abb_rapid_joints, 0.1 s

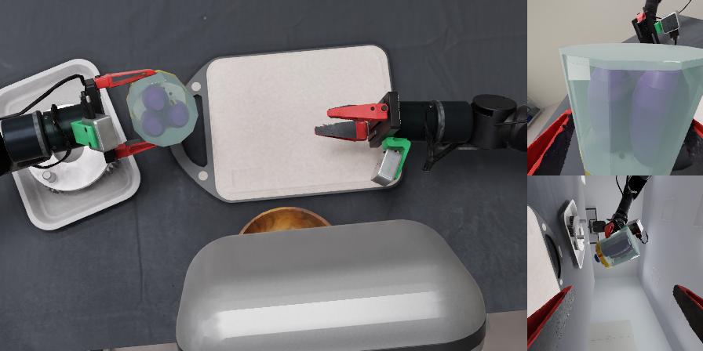R joints 2 132 -78 102 -35 130, 374 -82 152, 8 99 9, 1 -9 100, 91. L joints -10 124 -78 -86 31 149, 416 160 167, 17 -97 -15, -87 -7 -50, 85. Camera 154 39 1038, 17 -2 -99, -12 -99 0
T_ROB_R: MoveAbsJ [1.6,132.4,-77.6,102.0,-35.0,129.7], vmax, fine, tool0;
T_ROB_R: g_MoveTo 91.0;
T_ROB_L: MoveAbsJ [-10.2,123.5,-77.7,-86.1,31.3,149.0], vmax, fine, tool0;
T_ROB_L: g_MoveTo 84.9;

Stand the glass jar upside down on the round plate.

T_ROB_R: MoveAbsJ [2.0,132.5,-77.4,101.8,-34.8,129.9], vmax, fine, tool0;
T_ROB_R: g_MoveTo 90.9;
T_ROB_L: MoveAbsJ [-6.2,115.8,-80.3,-96.8,37.6,148.6], vmax, fine, tool0;
T_ROB_L: g_MoveTo 60.3;
